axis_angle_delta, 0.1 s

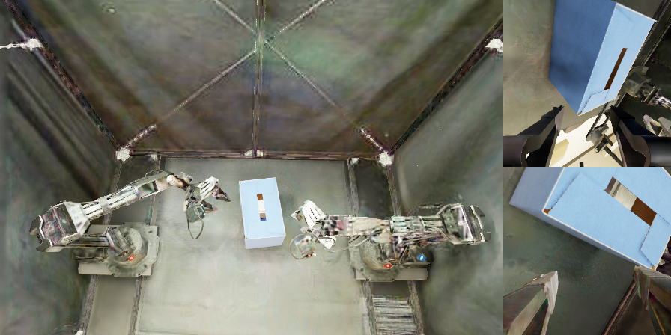R 48 -140 271, 27 48 -83, 64 56 53, 51. L 119 115 231, -15 -69 -71, 36 -70 61, 51. Camera -234 23 1239, 44 -1 -90, 2 -100 1

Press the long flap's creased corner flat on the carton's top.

right position: -0.2 -0.9 -0.6; rotation: -0.99 -0.12 0.05 1.9; gripper: 5.2
left position: -0.1 0.8 0.5; rotation: -0.26 0.59 0.77 0.3; gripper: 5.2
